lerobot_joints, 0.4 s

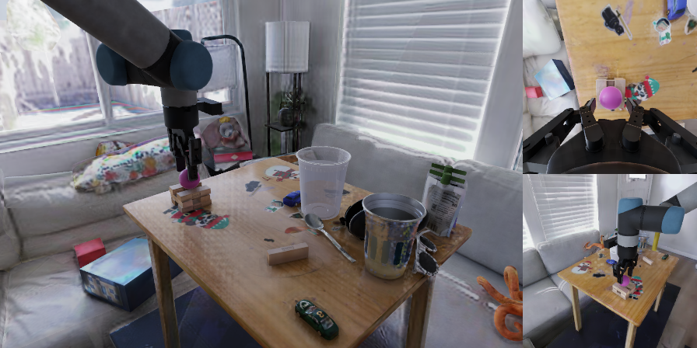R joints -174 -73 109 -126 -90 16, 519 194 89, -2 0 -100, -17 -98 0, 61. Camera 126 -455 388, 65 66 -39, 71 -71 -2
{"j1.pos": -173.6, "j2.pos": -72.8, "j3.pos": 109.3, "j4.pos": -125.7, "j5.pos": -89.8, "j6.pos": 16.4, "grip.pos": 72}

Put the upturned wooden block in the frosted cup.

{"j1.pos": -171.9, "j2.pos": -77.9, "j3.pos": 111.1, "j4.pos": -129.7, "j5.pos": -93.5, "j6.pos": 20.4, "grip.pos": 44}
